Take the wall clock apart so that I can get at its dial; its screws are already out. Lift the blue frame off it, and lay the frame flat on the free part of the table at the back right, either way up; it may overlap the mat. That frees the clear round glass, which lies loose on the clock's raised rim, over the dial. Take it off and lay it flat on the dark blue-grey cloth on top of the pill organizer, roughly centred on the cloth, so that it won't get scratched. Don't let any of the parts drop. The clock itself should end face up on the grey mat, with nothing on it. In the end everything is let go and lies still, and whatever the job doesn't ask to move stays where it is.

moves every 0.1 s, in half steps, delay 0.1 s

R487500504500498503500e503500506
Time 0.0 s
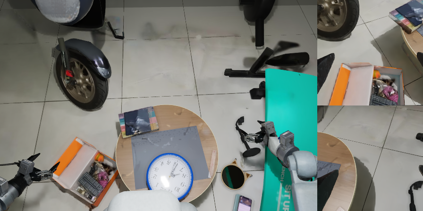C564 R606744345468560574592499540102e627705199 L383742304530558576593499464102e391711162

R452502513498492507500e509500521
R402504525498482513500e519498546
R351506527495472518500e526492567
R316508519490466521500e531486587
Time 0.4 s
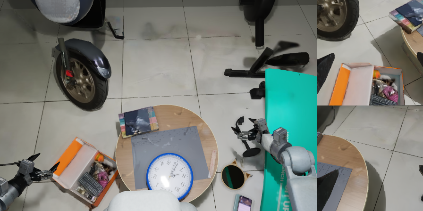C564 R593744348458558570588506547102e629704205 L383742304530558576593499464102e391711162

R291510504485462522500e530476604
R278514480480460522500e527462615
R282522452473460518500e519446623
R302532427467462512500e509428625
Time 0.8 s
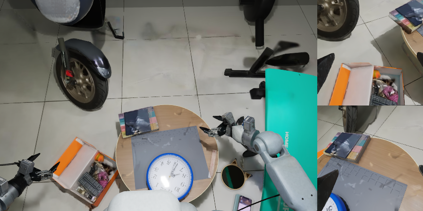C564 R551746347433556549571527566102e634698226 L383742304530558576593499464102e391711162

R331542405463466505500e496412623
R368558388458472496500e482398617
R412568379452480485500e468376608
R460574380452490476500e454366591
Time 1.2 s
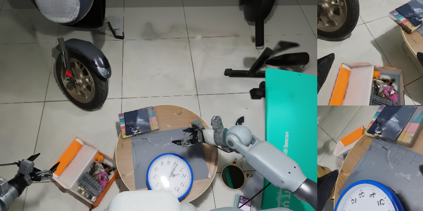C564 R517757325425565513555550567102e632677252 L383742304530558576593499464102e391711162

R506574394455500471500e443368568
R544570408460508467500e434368550
R571558424465516464500e429374533
R590548438470522463500e426384516
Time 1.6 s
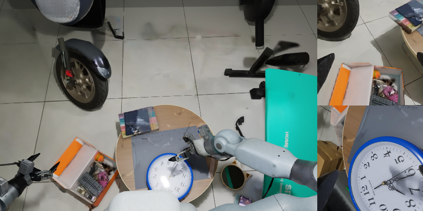C564 R521769308438579496567555550102e622654264 L383742304530558576593499464102e391711162

R597534451475526463500e426398504
R595522464482526467500e434414494
R583512473488522473500e444432490
R565506481492518480500e456452489
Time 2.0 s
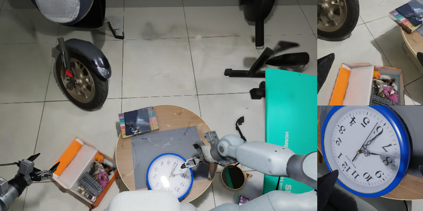C564 R539775299457590492586543528102e608635265 L383742304530558576593499464102e391711162

R540500489496512487500e473470492
R517500495499504496500e490488496
hold
hold
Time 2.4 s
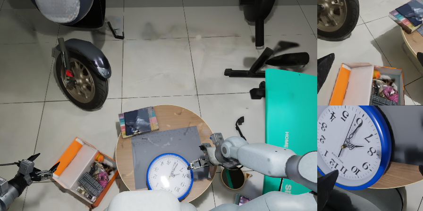C564 R546776297463593492590538521102e603629264 L383742304530558576593499464102e391711162

hold
hold
R497520500500500500476
R496540499500500500476
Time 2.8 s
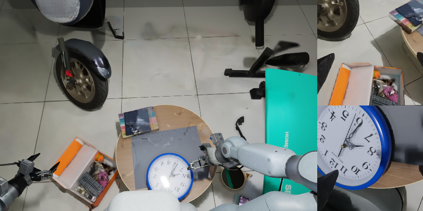C564 R546776298463593492590538521099e603630265 L383742304530558576593499464102e391711162

R493550493499500499460e486522558
R493550493497500500471e482520559
R496532490497500500482
R497526494499500499471
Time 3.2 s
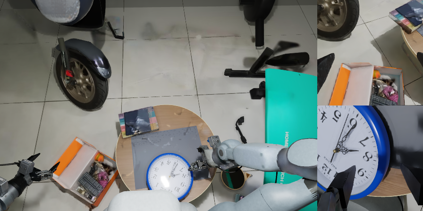C564 R545785297463593492590537521058e602634274 L383742304530558576593499464102e391711162

R496528496500500500476
R494528494499500501482
R497522497500500500495
R497518500
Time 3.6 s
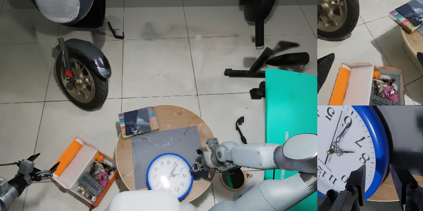C564 R545790297464593492591537520032e602638278 L383742304530558576593499464102e391711162

R499516499
R500514497
R500514500
R499516499
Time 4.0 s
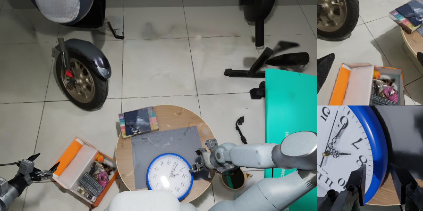C564 R544793296464593492591537521032e603640281 L383742304530558576593499464102e391711162

R500514500
R499506499499500501467
R500502500500500500467
R499500499500500500478
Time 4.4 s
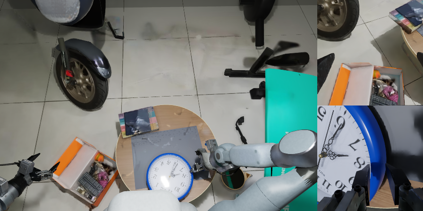C564 R544794296463593492590537520020e603641282 L383742304530558576593499464102e391711162

R499500499500498500483
R499500499500498500483
R499500499500500500483
hold
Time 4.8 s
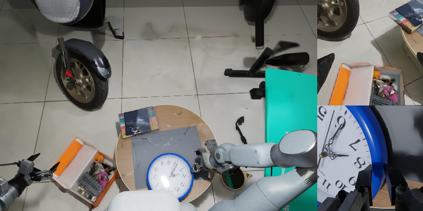C564 R544794296464593492590537521017e603641281 L383742304530558576593499464102e391711162

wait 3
R500484500
R500470500
R503440509
R504420516
R513444546
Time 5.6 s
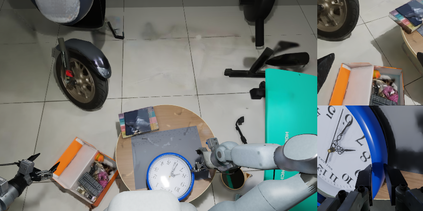C564 R545784297463593491590538520017e601635277 L383742304530558576593499464102e391711162

R523478567503502500490e471482511
R531496578e467494532
R524500551500502497490
R522502551500504497490
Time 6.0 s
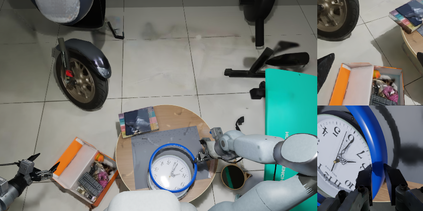C564 R548781307463593492591538520017e597631276 L383742304530558576593499464102e391711162

R520502561
R527504577e464506543
R520502556501502501490e457496539
R526504553
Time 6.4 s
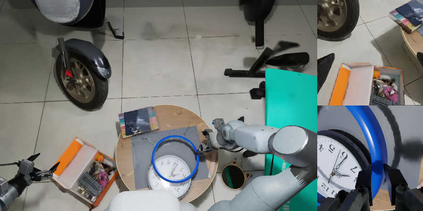C564 R552782320463593493591538518017e593633283 L383742304530558576593499464102e391711162

R530504560499504499490
R531504576e465514542
R517502556e457504536
R523504553501502499490
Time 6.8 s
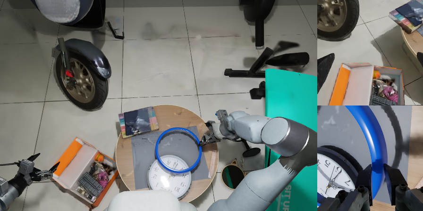C564 R556782329463592493591538517017e588635289 L383742304530558576593499464102e391711162

R527504560
R530502577501504499490e464522540
R520500556e453512537
R524504554
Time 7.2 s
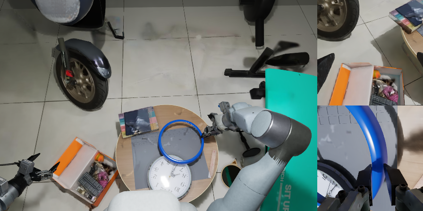C564 R560783341462592493591538515017e583638295 L383742304530558576593499464102e391711162

R528508561501502499490
R531506576e469536540
R517502550e460522533
R520524541500502497490
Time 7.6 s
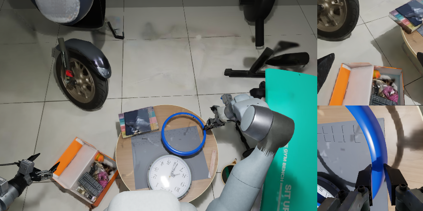C564 R564784352462592494591538514017e578644302 L383742304530558576593499464102e391711162

R518538539
R515538536
R505532523e483536525
R501532510e480528522
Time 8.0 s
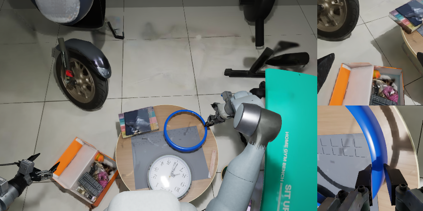C564 R567791359463593495592538513017e575651308 L383742304530558576593499464102e391711162

R503530500
R503524500
R501518504
R500516506
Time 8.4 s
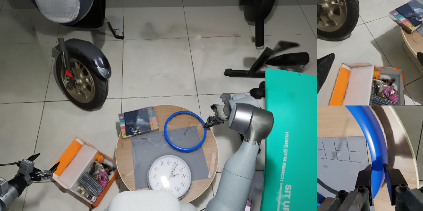C564 R568796358463593494592537513017e573655311 L383742304530558576593499464102e391711162

R499508504
R500508503
R500510503
R500514503
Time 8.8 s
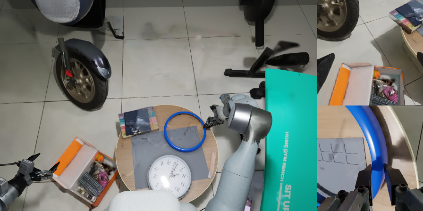C564 R568799358463593494592537513017e573657311 L383742304530558576593499464102e391711162

R500510503
R499504504
R499500504
R500498503
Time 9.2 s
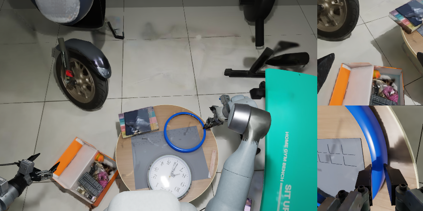C564 R568800358463593494592537513017e573659312 L383742304530558576593499464102e391711162

hold
R500498503
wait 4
R500498503500500500517
R500500503500502500517
R500500500500500500514
R500500497500500500505
hold
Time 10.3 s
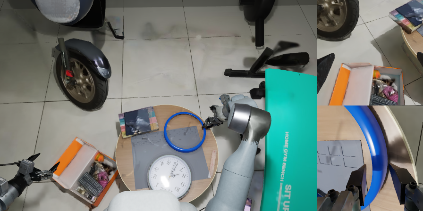C564 R568800359463593495592537513032e573658312 L383742304530558576593499464102e391711162

hold
hold
R501466499
R501430499
R501410504
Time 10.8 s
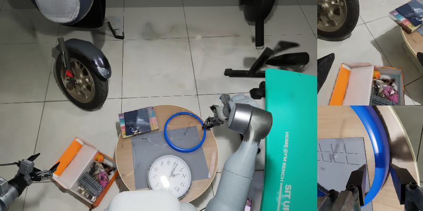C564 R568796358463593494592538512032e573656311 L383742304530558576593499464102e391711162

R500410503
R500446500
R501482501e486488497
R499502496e487500504
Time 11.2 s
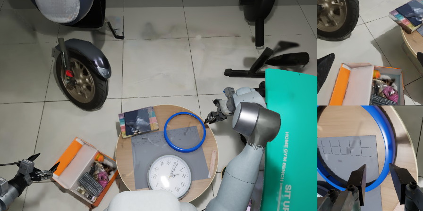C564 R568782359463593495592538513032e572646306 L383742304530558576593499464101e391711162

hold
hold
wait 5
L508500506501502499500e494498503
L532502519500508494500e483490511
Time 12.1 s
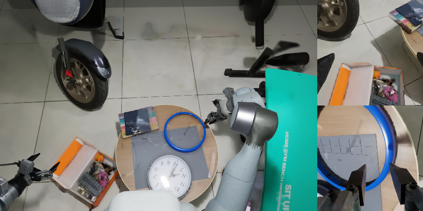C564 R568783359463593495592537513032e571646306 L383742304530558576593499464101e390711163

L569506534500514486500e463480525
L602512546500520480500e448470539
L632520548496524473500e437462552
L656526544492524466500e427458568
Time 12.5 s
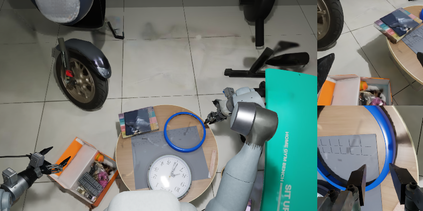C564 R568783359463593495592537513032e571646306 L402742313547551572587486453101e381706171

L670536533487522460500e425456583
L676548516477520456500e425454598
L677560499467516457500e429456610
L670574478457510458500e437462619
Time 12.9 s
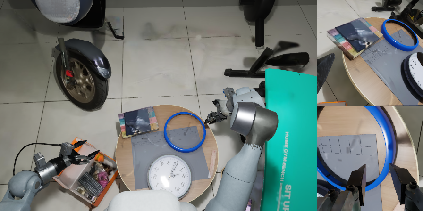C564 R568783359463593495592537513032e571646306 L436750319570542558572455447101e366697189

L661586457448506461500e448468625
L644600436441502468500e458474629
L626608418438500476500e471482628
L608610399437498486500e482490620
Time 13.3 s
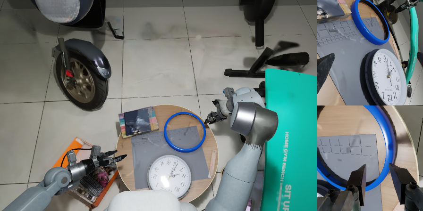C564 R568783359463593495592537513032e571646306 L462765312579542544558425467101e358692211

L587606389438498493500e491496609
L569592387443500499500e498502596
L549576398452500502500e503504581
L530554419465502504500e504502559
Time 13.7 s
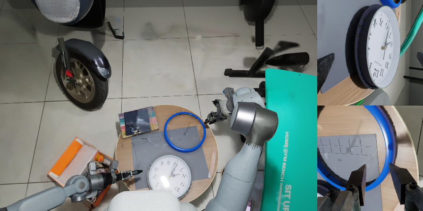C564 R568783359463593495592537513032e571646306 L479787289580555524555417506101e356692233

L517532448480502502500e502502534
L506512477493500501500e501500513
L503504492
hold
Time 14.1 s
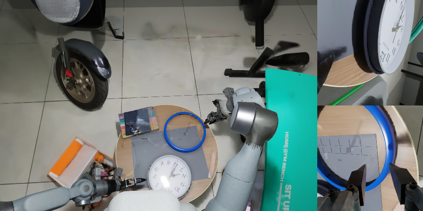C564 R568783359463593495592537513032e571646306 L481791283580557519556418512101e356692239

hold
hold
hold
L508504500500500500481
L517508500500500500481
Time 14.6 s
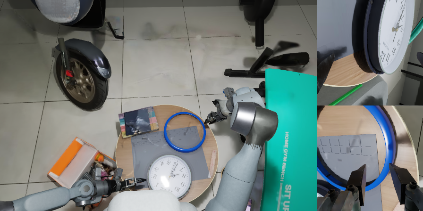C564 R568783359463593495592537513032e571646306 L482791283580557519556418512099e356692241

L521512499499500499467
L521514499499500499477e513498565
L520514500500502500467e517496570
L518516499500502503477
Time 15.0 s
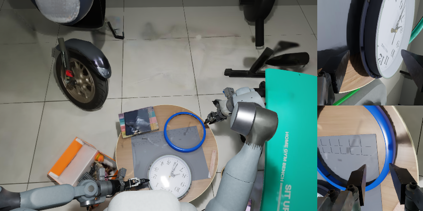C564 R568783359463593495592537513032e571646306 L486793283580557519555418513063e358693250

L521516505500500500486
L524516505
L517512506e522500557
L513510504e520494550
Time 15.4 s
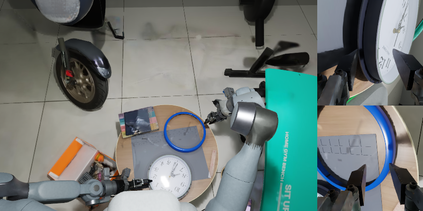C564 R568783359463593495592537513032e571646306 L491796283580557519555418513046e362694262

L508510503
L499514501
L492516500
L486516500e508492517
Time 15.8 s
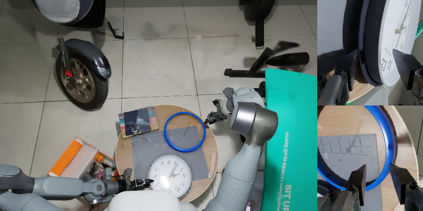C564 R568783359463593495592537513032e571646306 L492798283580557518555418513046e364694268

L482516498e508488517
L479512498
L476510498
L479508498
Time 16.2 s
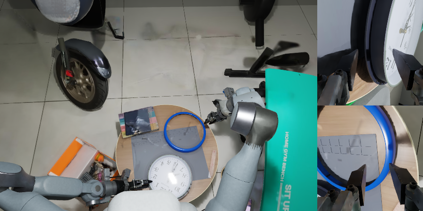C564 R568783359463593495592537513032e571646306 L489799283581556518555417512046e365692269

L480508500
L480506500e499488499
L480506500e500486500
L486506500
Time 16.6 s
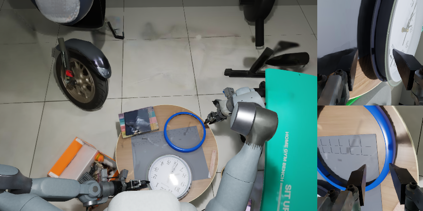C564 R568783359463593495592537513032e571646306 L487799282581556518555417513046e364691267

L486506500
L486506500
L486506500
L486506500
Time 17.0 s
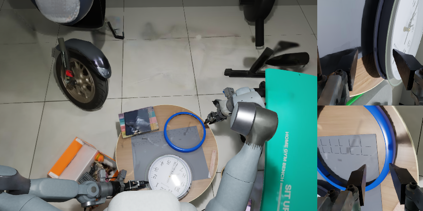C564 R568783359463593495592537513032e571646306 L485799282581556518555417513046e363689266

L486504500
L487494501
L490484501
L496486501
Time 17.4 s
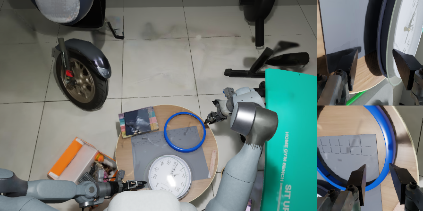C564 R568783359463593495592537513032e571646306 L483799281580557518555418513046e362688263

L499494501
hold
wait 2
L504498499503500486494
L511498497508500470494
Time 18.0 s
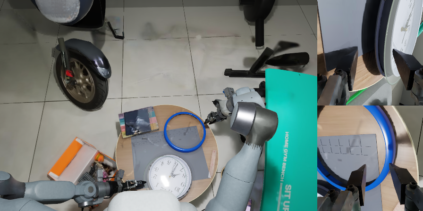C564 R568783359463593495592537513032e571646306 L483797281582555519553416512045e362688262

L507506502508500468488
L506508503508500468491
L507506504508500468485
L508506503508500468489e540560564
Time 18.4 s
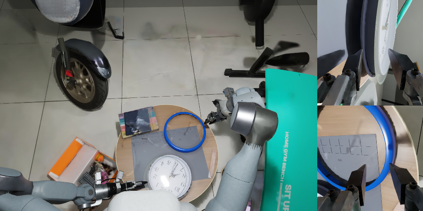C564 R568783359463593495592537513032e571646306 L486795282593529521528404506031e366699269

L510504504506500466485e550564569
L510506499508502468490
L506508500506500475488
L506508497506502480492e594542595
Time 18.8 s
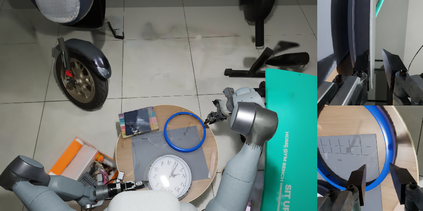C564 R568783359463593495592537513032e571646306 L489793283597504523504400501015e375709281

L502508493503502492485e562522559
L499510490500504500488
L496504499500500500495
hold
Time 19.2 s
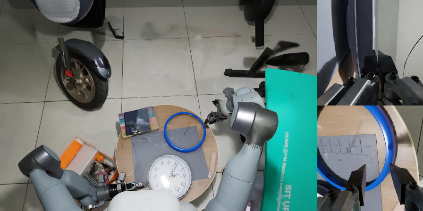C564 R568783359463593495592537513032e571646306 L489794282597500522500400500002e384713290

hold
hold
L500490500
L500482500
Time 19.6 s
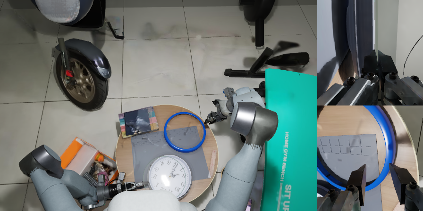C564 R568783359463593495592537513032e571646306 L489794283597500522500400500002e384712290

L503474500
L503468500
L501466499e482472490
L501470499e480476488
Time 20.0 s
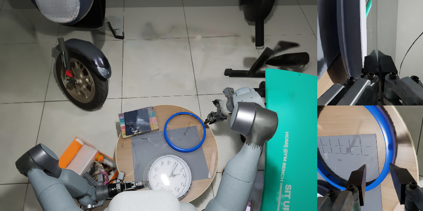C564 R568783359463593495592537513032e571646306 L489789282598500522500400499002e383709290

L501468501
L504466501
L503466500
L501466499
